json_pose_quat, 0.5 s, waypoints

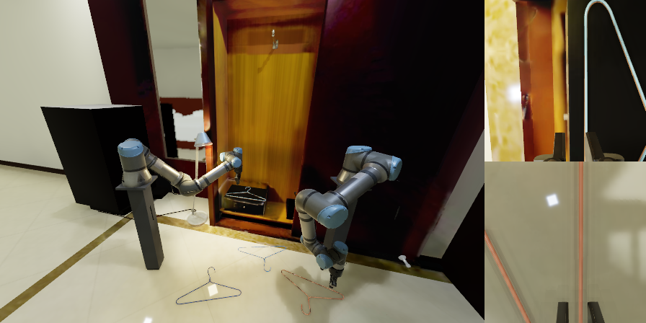R -196 -551 51, 0 0 -100, 89 -46 0, 16. L 465 43 427, 1 0 -100, 96 -27 1, 18. Camera -946 57 1168, 93 -3 -35, -3 -100 2
{"right": {"position": [-0.196, -0.551, 0.051], "rotation": [0.001, 0.853, 0.521, -0.001], "gripper": 0.016}, "left": {"position": [0.465, 0.043, 0.427], "rotation": [0.002, 0.798, 0.602, 0.005], "gripper": 0.018}}

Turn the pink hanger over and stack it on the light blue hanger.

{"right": {"position": [-0.192, -0.555, 0.020], "gripper": 0.017}, "left": {"gripper": 0.017}}
